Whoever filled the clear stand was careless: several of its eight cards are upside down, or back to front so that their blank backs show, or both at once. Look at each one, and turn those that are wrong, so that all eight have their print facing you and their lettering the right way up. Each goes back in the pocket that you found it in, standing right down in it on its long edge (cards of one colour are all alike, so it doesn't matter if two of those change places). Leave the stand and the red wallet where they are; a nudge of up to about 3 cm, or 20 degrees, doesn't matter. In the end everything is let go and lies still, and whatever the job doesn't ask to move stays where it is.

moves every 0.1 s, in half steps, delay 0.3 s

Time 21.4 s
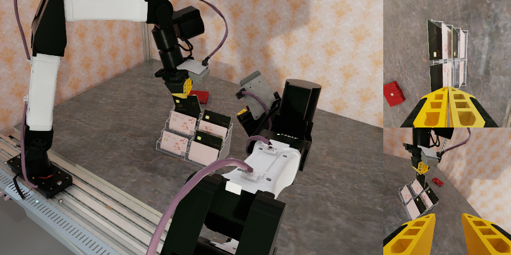C535 R536590409482521596584453526039 L497610453527596492450507414000

L463532489494502528500
L465528489494502526500
L465522489494502524500
L465516487494502522500
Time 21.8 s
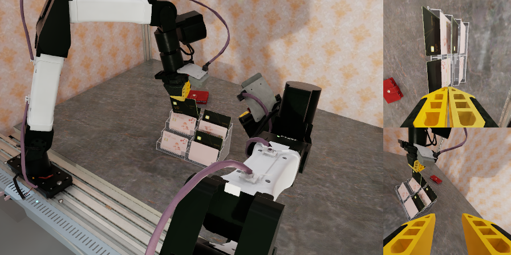C535 R537591409485522596585453524039 L495613454521597493450505414000

L465512485494502522500
L465512485494502522500
L467510485494502520500
L473508486495502516500
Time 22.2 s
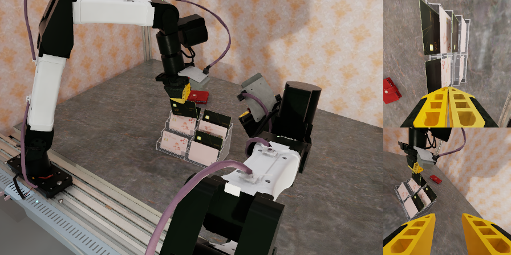C535 R537591409485522596585453524039 L495614454519598494450504414000

L479504490495502512500
L487500493497502506500
L492500497
L496500498
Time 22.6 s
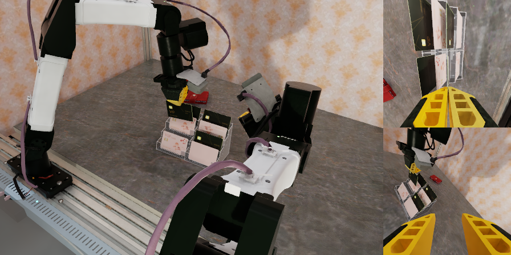C535 R537591409485522596585453524039 L492616453513599492450499414000

hold
hold
hold
L502522498497502506500
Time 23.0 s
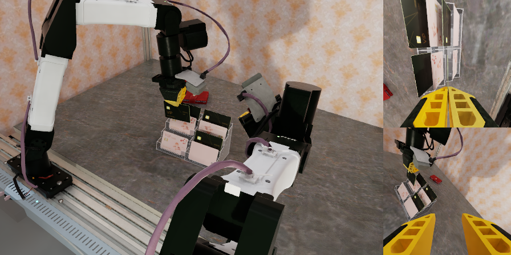C535 R537591409485522596585453524039 L491616452510599491450497414000

L506544497495502512500
L508558497493502515500
L508562499493502515500
L508538501495500510500
L506524499497500506500
L506520497498500504500
L507522495497500506500
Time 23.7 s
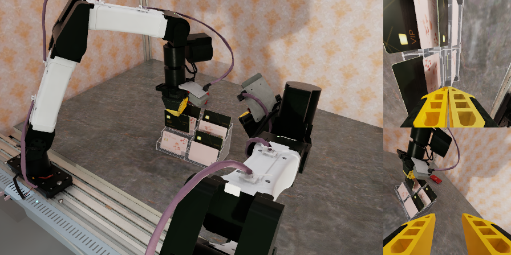C535 R537591409485522596585453524039 L491624451502599487450490414000

L505526494497500506500
L503524494497500506500
L503520494497498506500
L501520494497498506500
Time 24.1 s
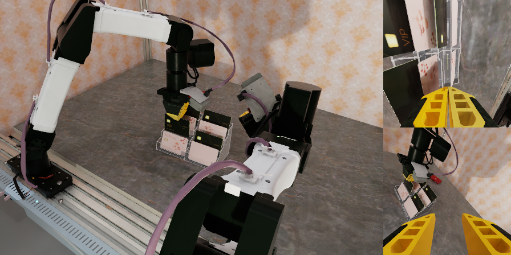C535 R537591409485522597585452523039 L491627451499599486449487415000

L501524494497498506500
L500524496497498506500
L500520498497496506500
L500516500498496504500
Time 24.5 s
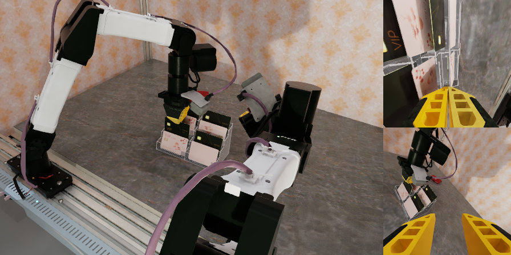C535 R537591409485522597585452523039 L491629450497599485449485415000

L500514500
L502510500
L502510500
L502510500
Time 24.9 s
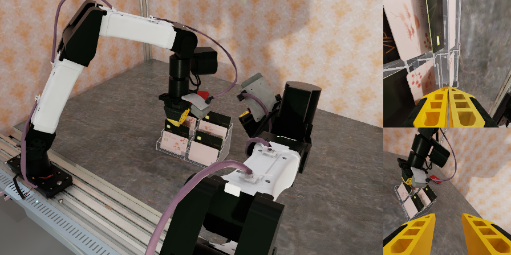C535 R537591409485522597585452523039 L491631449495599484449484416000

L502508500
L502506500
hold
hold
hold
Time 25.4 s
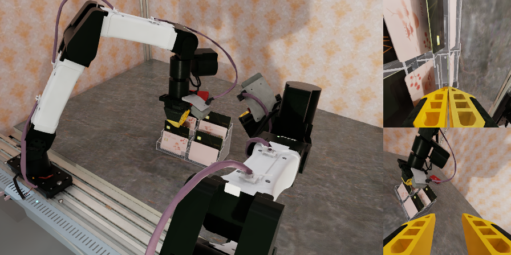C535 R537591409485522597585452523039 L491632449494599484450483415000

L502496500500500498514
L502490500500500496508
L502478500503500494500
L502466502503500490500
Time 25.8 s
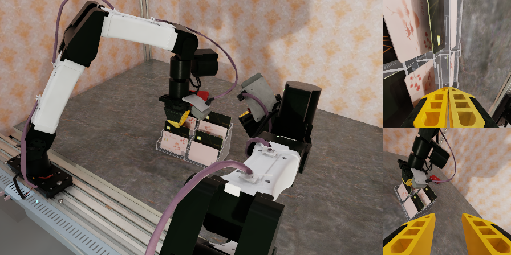C535 R537591409485522597585452523039 L491632449494599484450483415002

L505446507505500484500
L507428511508500479500
L509418509510502475500
L509412509510502473500
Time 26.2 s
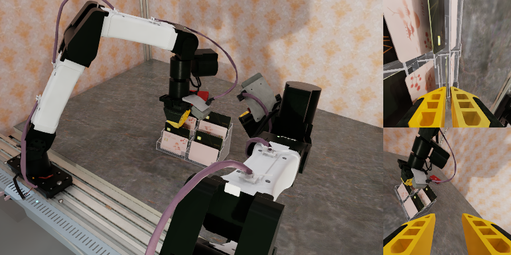C535 R537591409485522597585452523039 L491632449494599484450483415006

L529428489523500470500
L549446470535498467500
L564470454539498469500
L571488444539498473500
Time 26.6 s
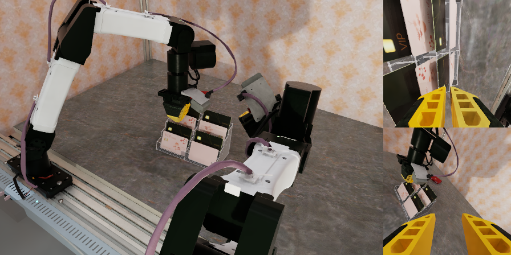C535 R537591409485522597585452523039 L492626450500599487450489414006

L574496458535492473500
L554492485528488476500
L547496492528488478500
L543500494528490478500
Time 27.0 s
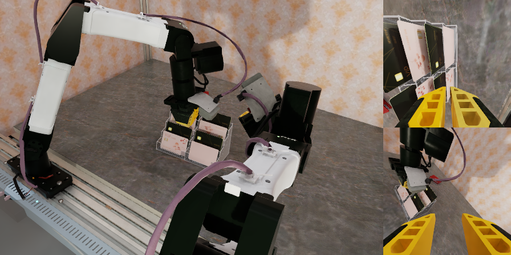C535 R537591409485522597585452523039 L500625439510599500446505416006

L541504492528492480500
L539502489526494482500
L539500495524494482500
L528500504517492485500
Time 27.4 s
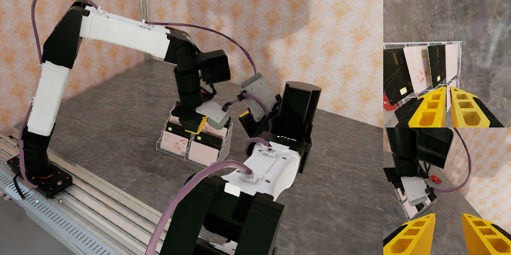C535 R537591409485522597585452523039 L506627435516598511450518416006

L517508512515494491500
L511514513510494497500
L509518513510496499500
L507520509508498501500
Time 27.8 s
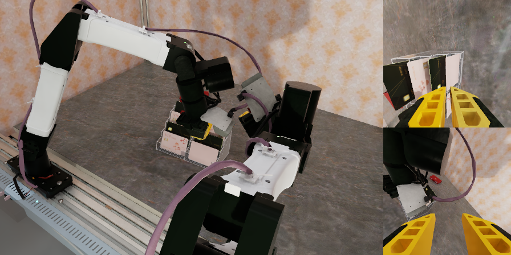C535 R537591409485522597585452523039 L510627432522596519452528417006

L505516507508498499500
L505512507508498499500
L505506507508498497500
L507504507506500497500
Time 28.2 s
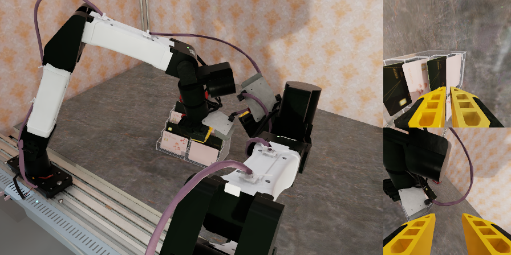C535 R537591409485522597585452523039 L510630432520596521452528417006

L507502507506500497500
L505500507506500497500
L505500507506500497500
L505500507506500497500
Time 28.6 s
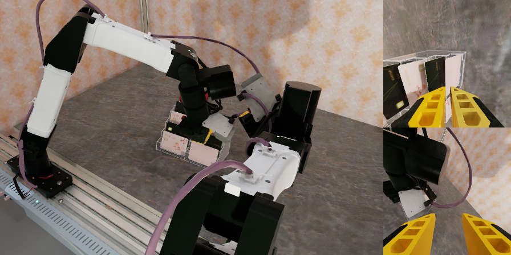C535 R537591409485522597585452523039 L510631432520596521453528417006

L506500505506500497500
L504498504
hold
hold
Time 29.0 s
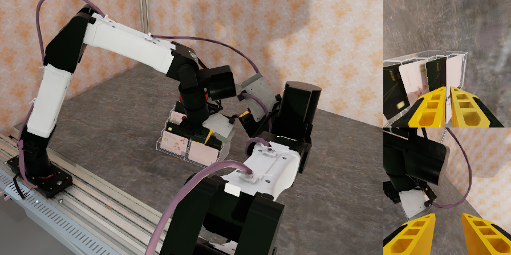C535 R537591409485522597585452523039 L511632433520595523453530417006

hold
hold
hold
hold
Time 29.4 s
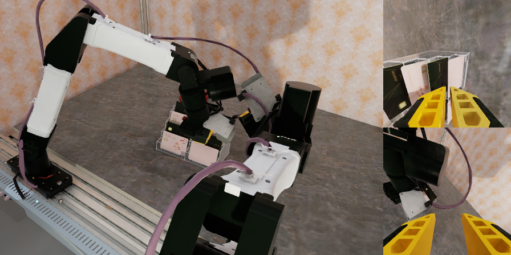C535 R537591409485522597585452523039 L511632433521595524453532418006

L500510502500500504517
L500520504499500506517
L502528504499500508510
L502526504499500508500
L502524504499500506500
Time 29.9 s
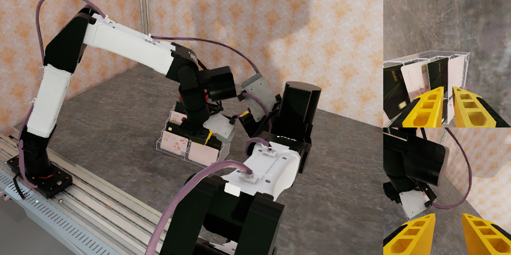C535 R537591409485522597585452523039 L511632433521595525453532418018

L502516504500500504500
L502516504500500504500
L500520504
L500522504499500506500
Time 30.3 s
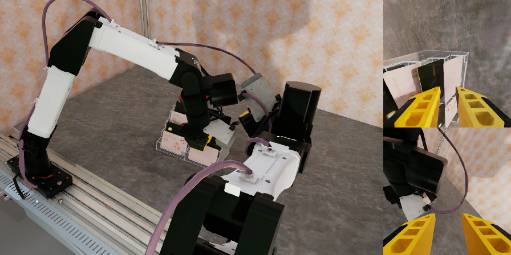C535 R537591409485522597585452523039 L511636433517595524452530418023

L498522504499500506500
L498520504499500506500
L500514504
L500510504
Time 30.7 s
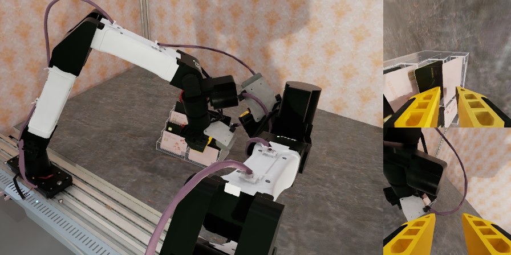C535 R537591409485522597585452523039 L511637433516596524452529417023

L500508504
L500508504
L500506504
L500506502
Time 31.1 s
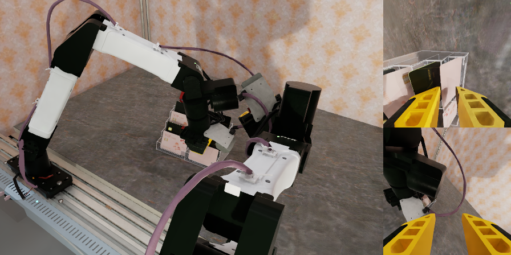C535 R537591409485522597585452523039 L510639433515596524451529417023

hold
hold
L502496500
L502496500
L502496500
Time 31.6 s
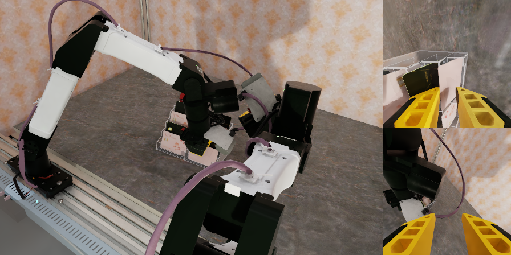C535 R537591409485522597585452523039 L510640433514596524451528417023

L502496500
L502496500
L504496500
L504496500
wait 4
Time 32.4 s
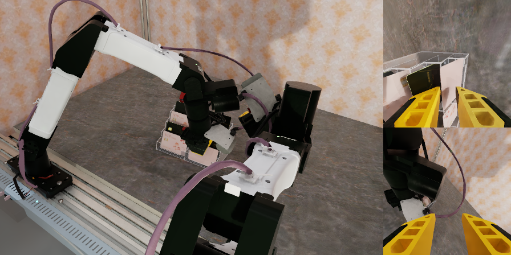C535 R537591409486522597585452523039 L511639433515596524451529418023

L491504489492500503495
L484508480485500507495
L478510472481500510494
L475510470479500512494
L478508474483500511494
L482506480487498509495
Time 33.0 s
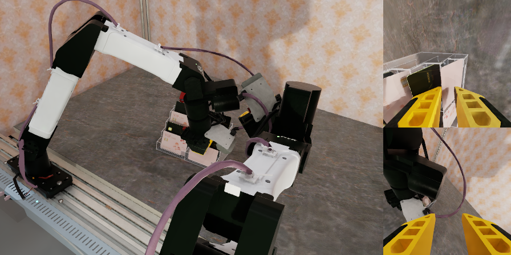C535 R537591409486522597585452523039 L511639433515596523451527417018

L487504487491498505495
L491502489494498503495
L491502491494498503495
L491504491494498503495
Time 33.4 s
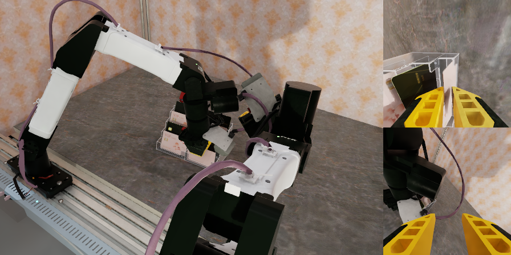C535 R537591409486522597585452523039 L509640431512598518449522417010

L493502493496498504500
L492502495
L496486496496498498500
L502470498499498492507
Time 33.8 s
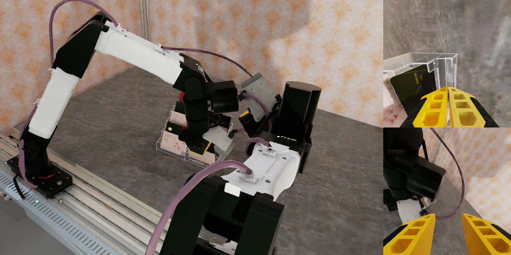C535 R537591409486522597585452523039 L509640430512598517449521416001

R498500500495498512500 L506442499499498484500
R496500500488494523500 L508414499500498478500
R492498501483492535500 L510392501503506466500
R488494503480490544500 L512378503506512458500
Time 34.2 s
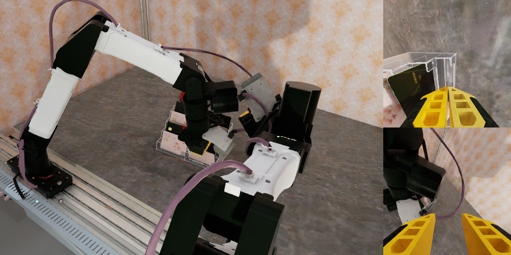C535 R537591409486522597585452523039 L508640430511598516449520416001

R480490504480488548500 L510394503512524453500
R474494504477488550500 L510420503516534453500
R470494503477488552500 L512440505518540451500
R466490503477488552500 L520440506521544450500
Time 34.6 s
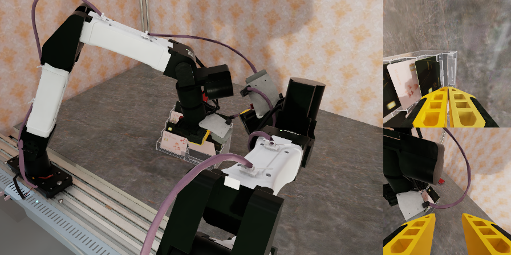C535 R537591409482525595589463527039 L508629429521597516450524417001

R461486507477486552500 L526430506521546444500
R459486506477486552500 L529420511521546440500
R451488508477486552500 L525418514524546438500
R449488507477486552500 L523418514524544438500
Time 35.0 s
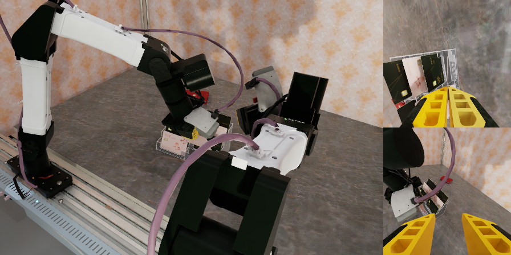C535 R535591410474530592594485532039 L504625429536592515441535428001

R447486507475486552500 L521418512524546438500
R451482510475486552500 L521416510524546438500
R449482509477486552500 L517414510524546438500
R449482509477486552500 L513412507524546436500
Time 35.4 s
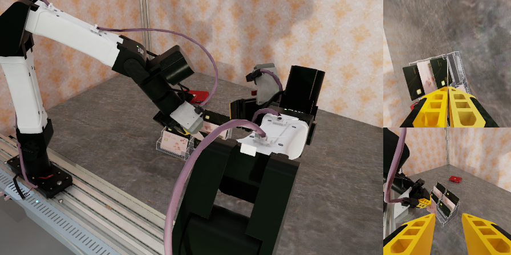C535 R530591412464531588593508535039 L503621429555583511435551443001

R447482509477486552500 L512412505524548436500
R449474511479486550500 L510412503526548434500
R451470514481486551500 L508412501526548434500
R453466514484486549500 L502412498528548434500
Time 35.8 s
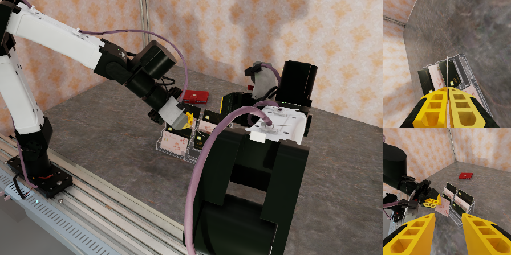C535 R524591414454532583587532536039 L501617431571570502437565459001

R455466514484486549500 L500412496528548434500
R455464514484486549500 L498412496528550432500
R457462514486486549500 L495414493528550432500
R457464514486486549500 L493416491530550432500
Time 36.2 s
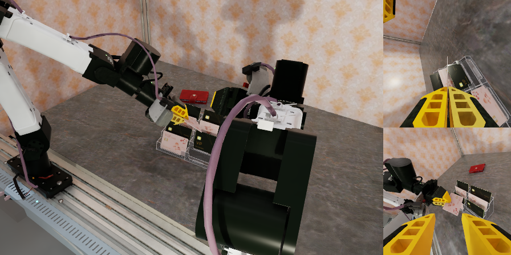C535 R518591415444530578577554534039 L499613432582556491444579475001

R459468512484484547500 L489420489530550434500
R463476509484484545500 L489426487530548436500
R470482503487486535500 L491440487527538448500
R472486501485486535500 L489454487526536452500
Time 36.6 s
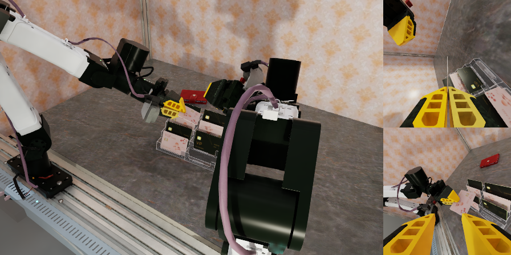C535 R513588417436523574562572531039 L498608433589538476458590489001

R470490499482486539500 L487458487527538450500
R474498500485486533500 L487464493522530458500
R476500500483486535500 L485468493524532456500
R478494500482486539500 L483464490527536450500
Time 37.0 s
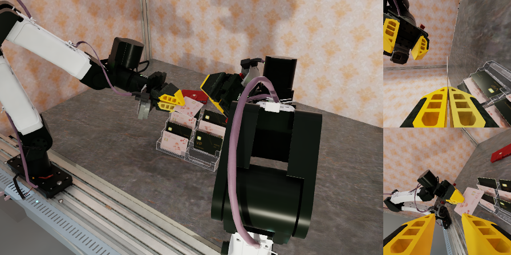C535 R510585419431516571549582529039 L497603432589523462476597502001

R478494498480484542500 L485468493527540446500
R480494496480484544500 L483470492529542444500
R482492496485486533500 L485466489526532454500
R484488495492488521500 L485458489523520462500
